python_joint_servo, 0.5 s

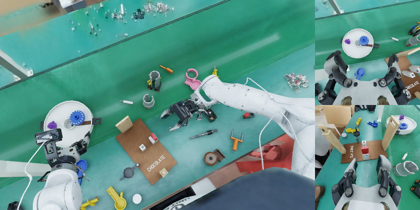R joints -28 -36 6 -81 -64 -56 -28, 365 -110 130, -12 93 -34, 99 12 -1, 57. L joints 87 -58 -82 -127 63 15 -57, 458 242 212, 81 -13 -57, -17 -99 -2, 120. Camera 216 4 910, 29 -14 -95, -44 -90 0
right.servo_j([-0.495, -0.620, 0.104, -1.406, -1.111, -0.986, -0.495])
right.gripper.move(0.057)
left.servo_j([1.518, -1.015, -1.423, -2.222, 1.099, 0.267, -1.002])
left.gripper.move(0.120)

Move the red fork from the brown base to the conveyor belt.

right.servo_j([-0.350, -0.726, -0.120, -1.311, -1.207, -0.951, -0.675])
right.gripper.move(0.052)
